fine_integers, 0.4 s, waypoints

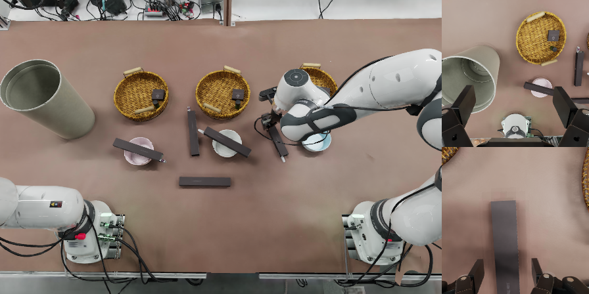R 376 -189 44, 1 -1 -100, 35 -94 1, 60. L 536 525 501, 0 -2 -100, -2 -100 2, 87. Camera -93 26 1054, 35 1 -94, 0 -100 -1
37552,-18878,4449,30858,5528,134,6007,53598,52469,50060,31196,-261,45,8697

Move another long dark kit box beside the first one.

37545,-18577,1120,30911,5520,-65,5583,53596,52471,50064,31197,-262,45,8760
